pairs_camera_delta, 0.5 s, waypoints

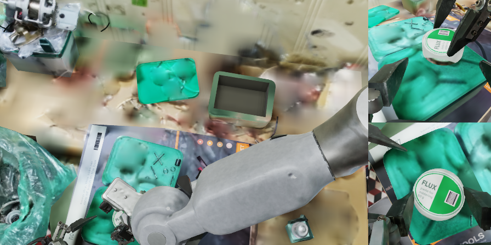R -124 205 881, -32 21 93, 53 -77 35, 62. L -168 235 865, 71 -37 60, 64 70 -32, 82. Camera 1010, 0 -42 -91

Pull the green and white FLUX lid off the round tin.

R: position x=+0 y=+0 z=+0 rotation rx=-0.1 ry=-0.1 rz=+0.2 grip=-41 | L: position x=+35 y=-16 z=+27 rotation rx=-0.1 ry=+0.0 rz=+0.1 grip=+1
